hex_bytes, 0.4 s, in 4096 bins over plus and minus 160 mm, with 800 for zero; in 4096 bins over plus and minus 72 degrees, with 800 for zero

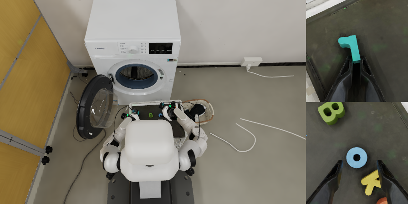R 74 1105 485, -53 81 26, 43 0 90, 35. L -102 1134 487, 37 60 71, 89 0 -45, 7. Camera 1608, 1 89 46, 100 -1 0

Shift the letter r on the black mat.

8008008008008008002878047FA7FE7F7800804845
